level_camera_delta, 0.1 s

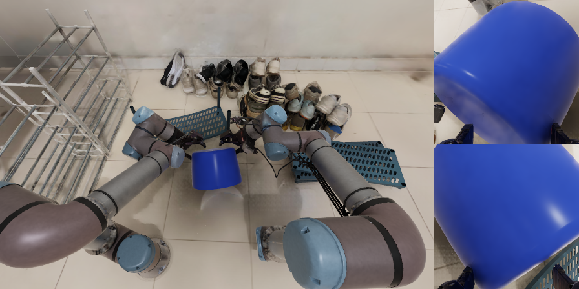R 33 795 509, -57 82 6, -81 -57 14, 88. L -104 795 489, 63 77 -6, -74 58 -34, 88. Camera 1000, -2 83 56, 100 2 0

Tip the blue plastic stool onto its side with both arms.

R509505503488494499500 L517505498489495497500
